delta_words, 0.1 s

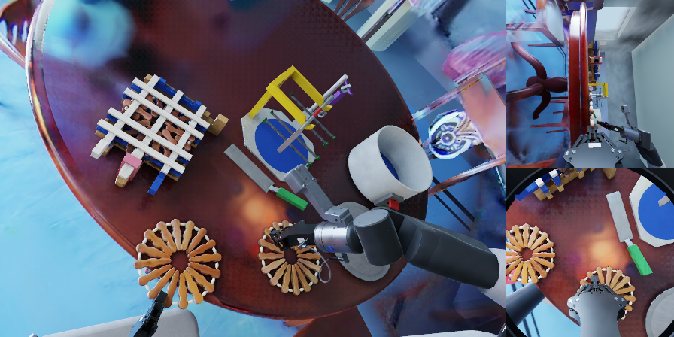R 393 650 261, -19 95 25, 80 0 60, 0. L 169 694 118, 41 0 91, 0 -100 0, 6. Camera 697, 40 77 49, 89 -46 0

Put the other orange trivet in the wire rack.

R right 38 down 2 near 1 cw 3 L right 0 tipaway 0 close 6
